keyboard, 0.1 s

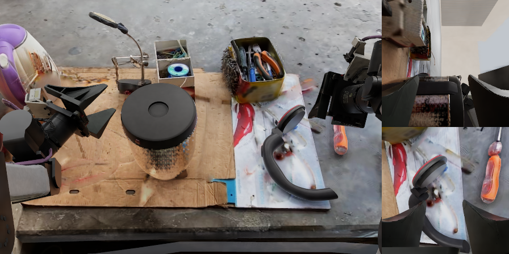R 312 578 444, -12 78 61, 96 24 -12, 58. L -199 526 453, 47 -1 88, -2 -100 0, 79. Camera 705, -1 81 58, 100 1 0

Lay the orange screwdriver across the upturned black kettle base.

R> d1 w2 i1 q1 L> x1
